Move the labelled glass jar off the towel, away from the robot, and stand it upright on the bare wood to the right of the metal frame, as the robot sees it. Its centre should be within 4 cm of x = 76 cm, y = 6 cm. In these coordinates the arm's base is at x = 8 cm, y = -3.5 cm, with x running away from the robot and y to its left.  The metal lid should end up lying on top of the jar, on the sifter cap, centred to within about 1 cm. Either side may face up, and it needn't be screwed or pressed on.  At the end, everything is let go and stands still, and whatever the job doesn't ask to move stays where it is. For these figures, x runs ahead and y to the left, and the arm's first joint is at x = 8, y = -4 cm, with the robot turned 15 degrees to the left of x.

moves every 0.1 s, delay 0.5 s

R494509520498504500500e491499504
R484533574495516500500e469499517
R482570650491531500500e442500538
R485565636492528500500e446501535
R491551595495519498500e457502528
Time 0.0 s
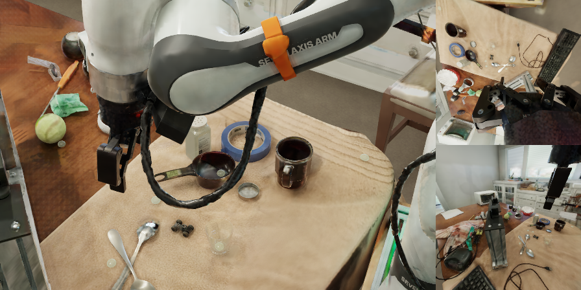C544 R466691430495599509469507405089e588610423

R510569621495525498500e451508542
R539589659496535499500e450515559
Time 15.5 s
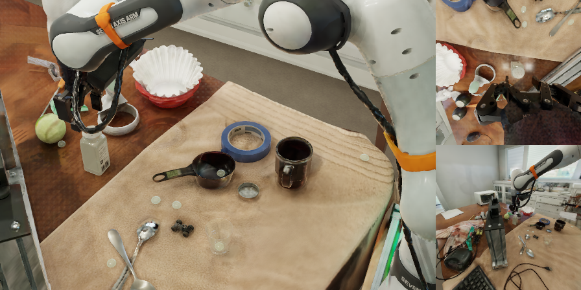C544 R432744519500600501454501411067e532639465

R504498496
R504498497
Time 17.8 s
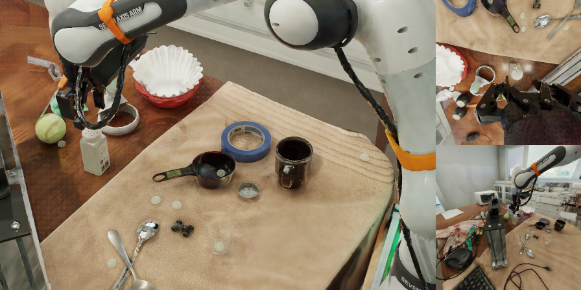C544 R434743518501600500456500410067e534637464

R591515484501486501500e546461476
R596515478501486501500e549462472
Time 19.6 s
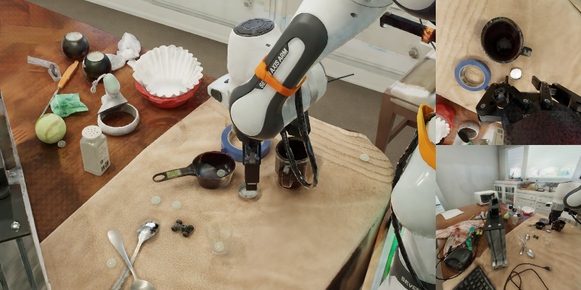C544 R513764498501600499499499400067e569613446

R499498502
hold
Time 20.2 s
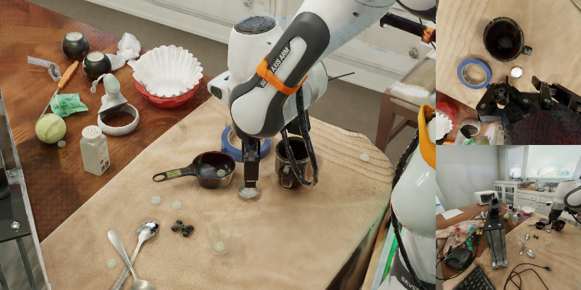C544 R512762498500600500499500400067e570612445

hold
hold
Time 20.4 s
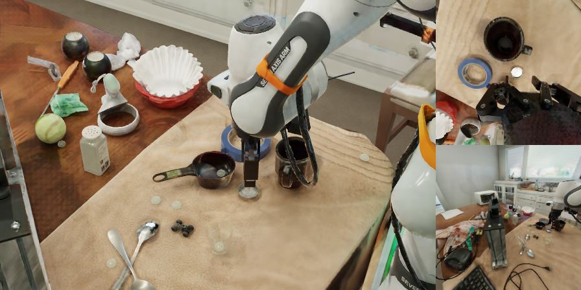C544 R512762499500600500499500400067e570612445

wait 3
R500511501500502500493
R500520501500504500493
R500521501500504500495
R500525500499505500500
R499524500499505499500
R497522500500506500500
R496520500500506500500
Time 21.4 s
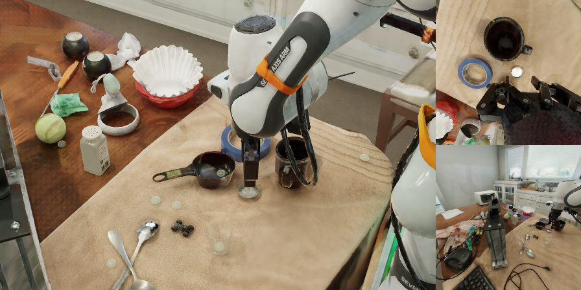C544 R512763499500600500499500400063e570613445

R496515500500505500500
R496514500500504499500
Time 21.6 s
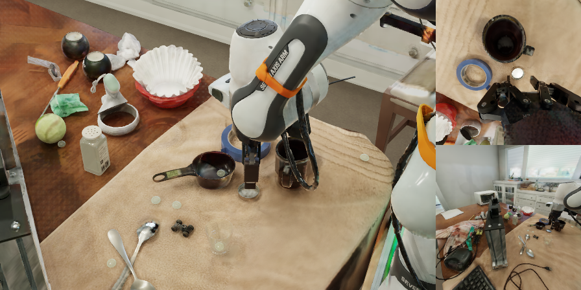C544 R512765499500600500498500400060e568613447

R496513501500504499500
R495513502500503499500
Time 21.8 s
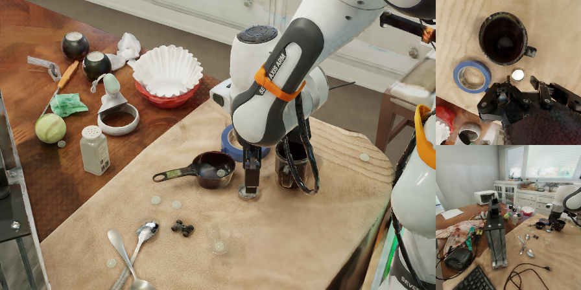C544 R513768499500600500497500400060e566614449

R495511502
R494510502
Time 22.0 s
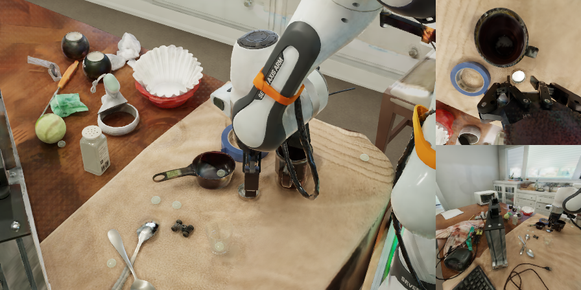C544 R513770499500600500496500400060e565615451

R494510502
R494508502
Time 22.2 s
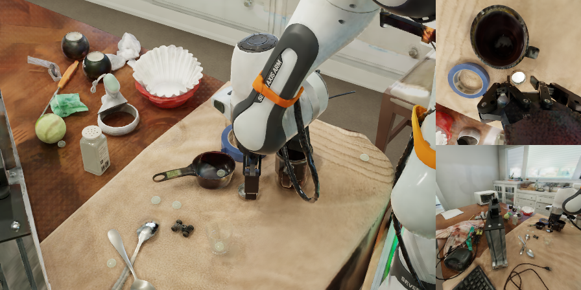C544 R513772498500600500495500400060e563615452

R494507502
R495506502
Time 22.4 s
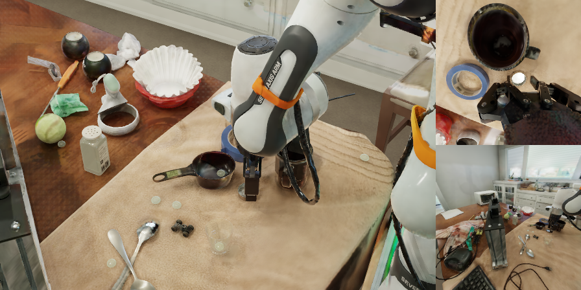C544 R513773498500600500495500400060e563616452

R495505502500503500500
R495504502500503500500
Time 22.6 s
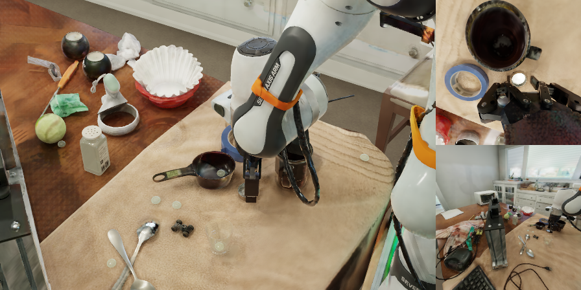C544 R513774498500600500495500400060e562616453

R495504502
R495504501
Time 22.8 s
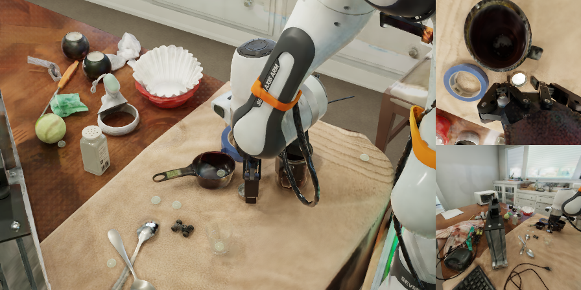C544 R513774498500600500495500400060e562617454

R496503501
R497502500
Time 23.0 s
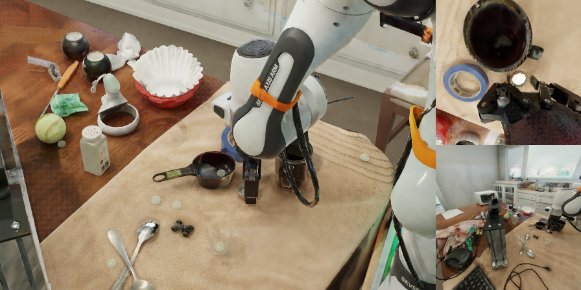C544 R513775498500600500495500400060e561617454

R498501499
R499500498
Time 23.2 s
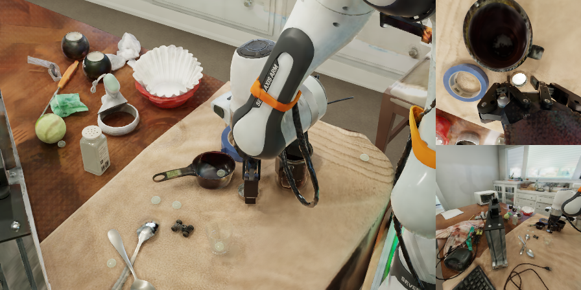C544 R513775499500600500494500400060e561617454

R499499498
hold
